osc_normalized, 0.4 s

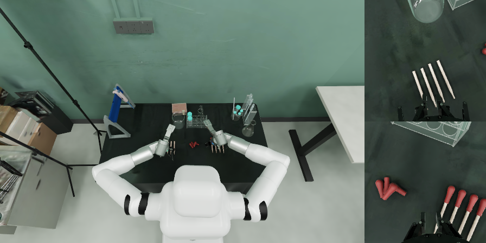R 462 -117 50, 29 15 -95, 43 -90 -1, 21. L 423 171 67, 43 -3 -90, -25 -96 -9, 17. Camera -120 35 1283, 53 3 -85, 4 -100 -1

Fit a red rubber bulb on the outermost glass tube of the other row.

[0.004, 0.031, 0.021, -0.030, 0.030, 0.266, 0.39, 0.025, 0.098, -0.030, -0.069, 0.080, 0.244, 0.54]
